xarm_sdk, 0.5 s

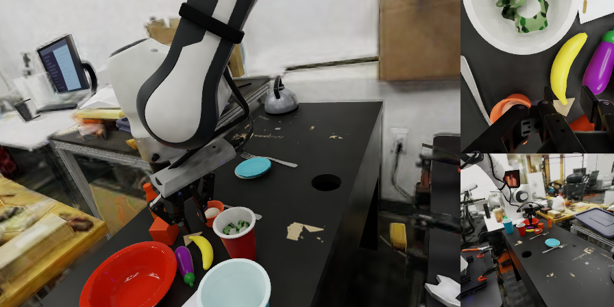R 592 235 73, -1 0 -100, 40 92 0, 36. Camera 231 542 445, 53 -71 -46, -84 -49 -22
arm.set_servo_cartesian([592.4, 234.6, 73.2, -179.8, -0.3, 156.5])
arm.set_gripper_position(342)

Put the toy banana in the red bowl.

arm.set_servo_cartesian([597.6, 236.6, 31.7, -179.8, -0.3, 156.6])
arm.set_gripper_position(341)
